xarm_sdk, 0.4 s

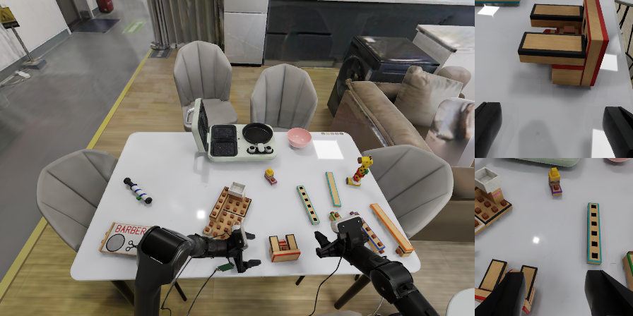R 236 -218 217, 77 22 -59, 28 -96 0, 43. L 263 -11 34, 15 -86 -49, -99 -15 -4, 75. Camera -74 79 875, 69 -4 -73, -3 -100 2
right.set_servo_cartesian([236.4, -218.5, 216.9, 179.7, -53.6, 16.6])
right.set_gripper_position(436)
left.set_servo_cartesian([263.3, -11.1, 34.2, -175.5, -60.9, -85.5])
left.set_gripper_position(759)

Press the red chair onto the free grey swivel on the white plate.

right.set_servo_cartesian([237.5, -217.5, 219.8, 180.3, -54.0, 16.1])
right.set_gripper_position(441)
left.set_servo_cartesian([250.9, -25.7, 38.4, -178.9, -63.8, -85.0])
left.set_gripper_position(762)
